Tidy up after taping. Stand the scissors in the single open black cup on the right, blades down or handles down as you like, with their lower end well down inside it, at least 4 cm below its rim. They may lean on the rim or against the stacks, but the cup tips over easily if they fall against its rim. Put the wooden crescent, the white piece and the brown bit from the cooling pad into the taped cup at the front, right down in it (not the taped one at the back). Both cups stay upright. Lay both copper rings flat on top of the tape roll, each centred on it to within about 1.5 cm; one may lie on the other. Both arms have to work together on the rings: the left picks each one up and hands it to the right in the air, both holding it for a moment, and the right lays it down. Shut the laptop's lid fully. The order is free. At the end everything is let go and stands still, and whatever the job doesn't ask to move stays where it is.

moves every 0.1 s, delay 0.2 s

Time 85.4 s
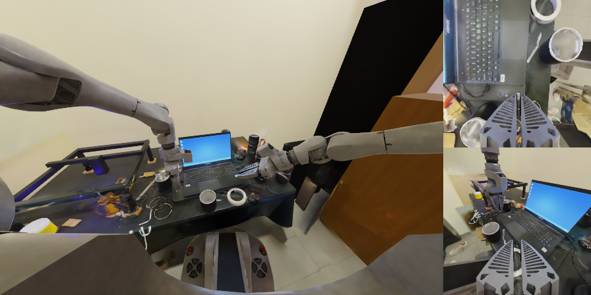C530 R523612375426561529536499593018e629525285 L444630372503600493533493406008e420490317 E500530

L526487488501489502500
L523495486500491502500
L525501486500492502500
L528504485500492502500
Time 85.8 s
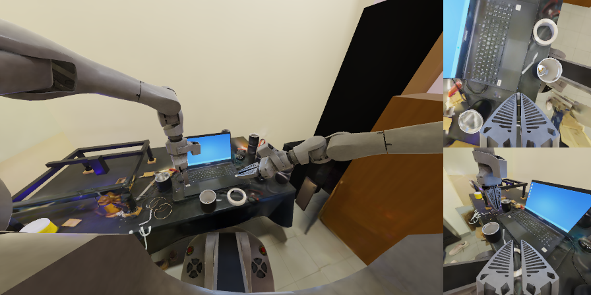C530 R523612375426561529536499593018e629525285 L456619368503600496551495414008e421486315 E500530

L526505487500492501500
L525505489501493501500e523492505
L525504491501493501500e527488504
L526498500503495501500
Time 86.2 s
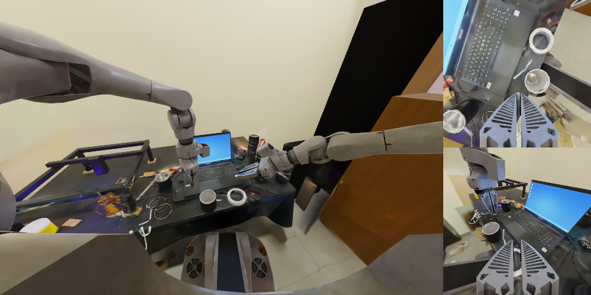C530 R523612375426561529536499593018e629525285 L467621361503600496562495421007e425486318 E500530

L520500500503496501500
L512500501502498500500
L510500500501498500500
L510501499501497500500
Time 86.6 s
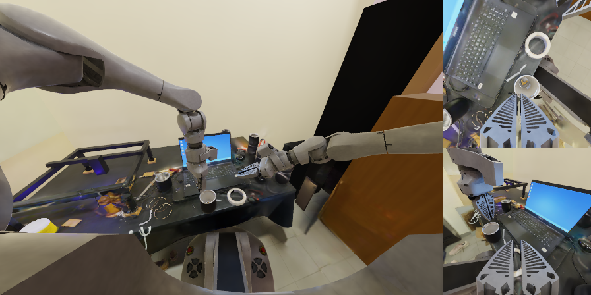C530 R523612375426561529536499593018e629525285 L476621357502600497567497426007e433483319 E500530

L510501501
L509500501501498500500e511494500
L508500501e511494500
L509499503502499500500
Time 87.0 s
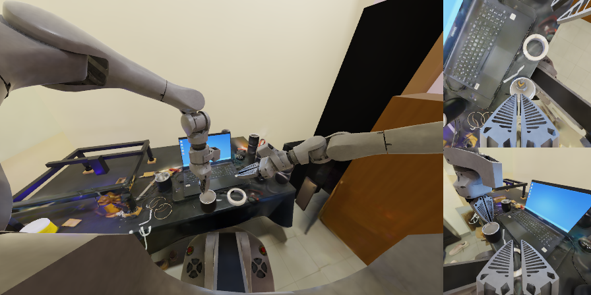C530 R523612375426561529536499593018e629525285 L479622356502600497570497429007e435483319 E500530

L507500502501498500500
L507500501
L505500502
L503500503
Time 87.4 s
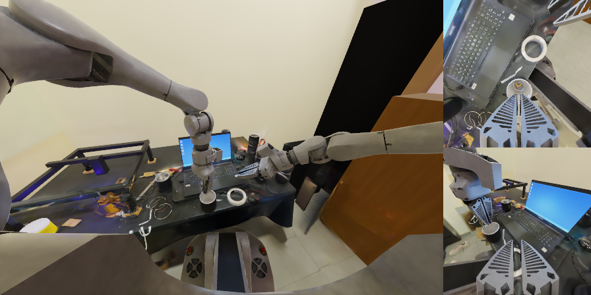C530 R523612375426561529536499593018e629525285 L482622355501600497571497430007e438481319 E500530

L501500503
L501500503
L501500503
L501500503
L501500503
L501500502
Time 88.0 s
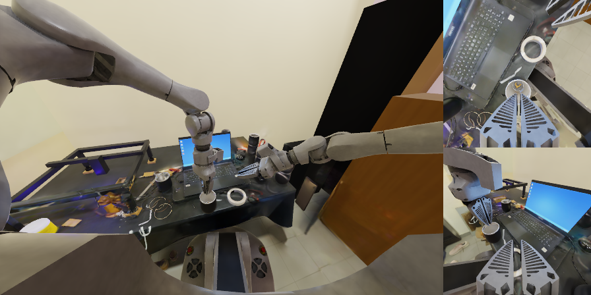C530 R523612375426561529536499593018e629525285 L482622355501600498572497430007e439481319 E500530

hold
hold
hold
L485500503501501500521
L470501504501503500521
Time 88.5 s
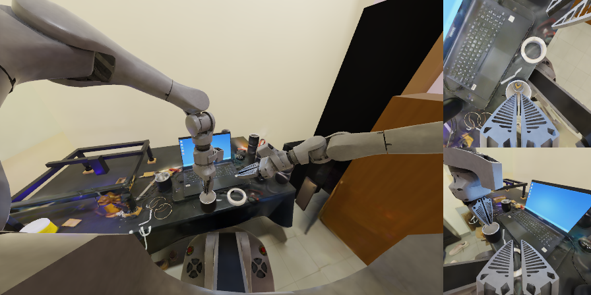C530 R523612375426561529536499593018e629525285 L483622355501600498572498430007e438481319 E500530

L471500503500503500512
L470502501499503500500
L465505503500505500500
L462507501500505500500
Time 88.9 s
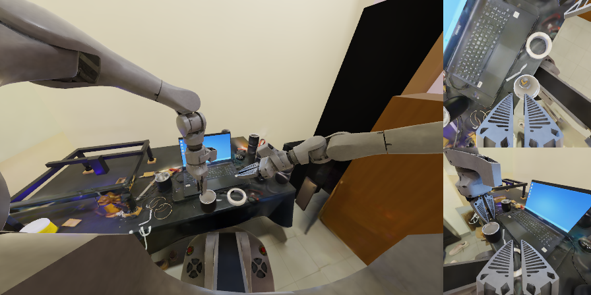C530 R523612375426561529536499593018e629525285 L474622357502600499569498428028e432482318 E500530

L475521497
L489530497
L496531498
L496526500
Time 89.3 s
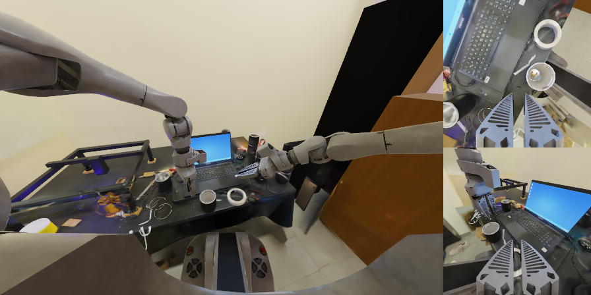C530 R523612375426561529536499593018e629525285 L463627358502600500565499424028e423485316 E500530

L497521500
L499517500
L499514501
L498512501
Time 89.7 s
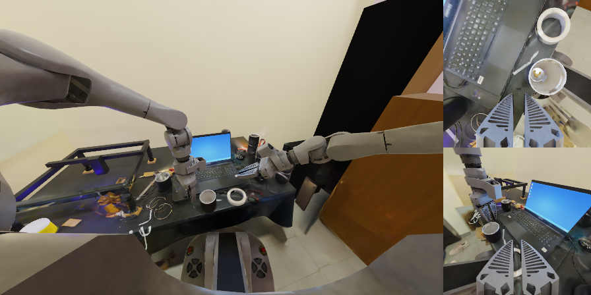C530 R523612375426561529536499593018e629525285 L462636358502600499565498424028e424491319 E500530

L498510501
L498509501
L498509501
L498509502
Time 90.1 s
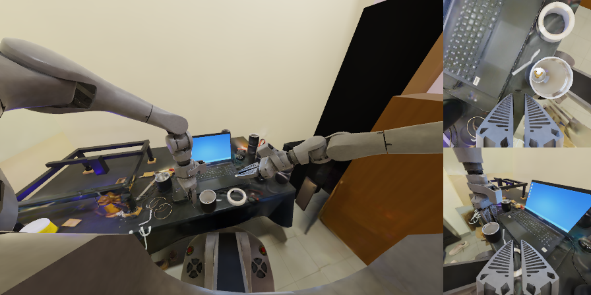C530 R523612375426561529536499593018e629525285 L462640357502600499565498424028e424493320 E500530

L498508502
L498506501
L499503501
L499502501
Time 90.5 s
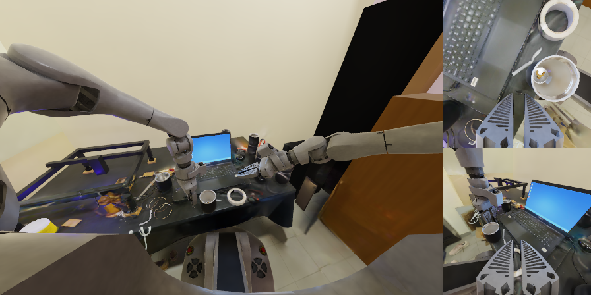C530 R523612375426561529536499593018e629525285 L462643358502600499565498424028e425495321 E500530

L499502501
L498502501
L498501501
L498501501
L499501501
L499501501
L498501501
L499501501
L499501501
L499501501
L499501501
L499508501
L499513501500502500500
L499513500
L500511499
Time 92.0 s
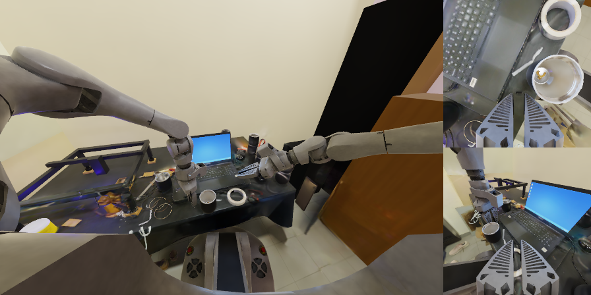C530 R523612375426561529536499593018e629525285 L462645358502600500565499424028e425496321 E500530

L500509499
L500508499
L499508500
L499507500
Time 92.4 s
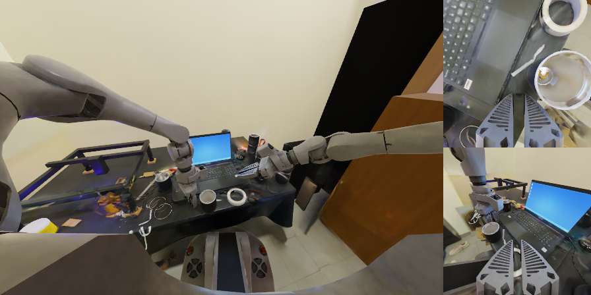C530 R523612375426561529536499593018e629525285 L462648358502600499564498423028e426499322 E500530

L500506499
L500505499
L499503500
L499503500
